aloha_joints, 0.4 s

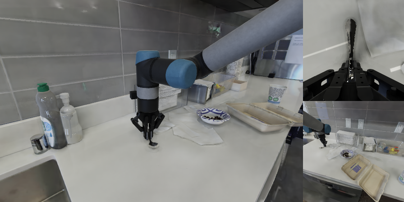R joints -174 -62 95 -123 -90 23, 609 199 24, 0 0 -100, -28 -96 0, 8. Camera 228 491 341, 73 -59 -35, -63 -78 0
[-3.036, -1.085, 1.665, -2.147, -1.574, 0.394, 0.09]

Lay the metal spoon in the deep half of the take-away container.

[-3.036, -1.121, 1.634, -2.080, -1.574, 0.394, 0.00]
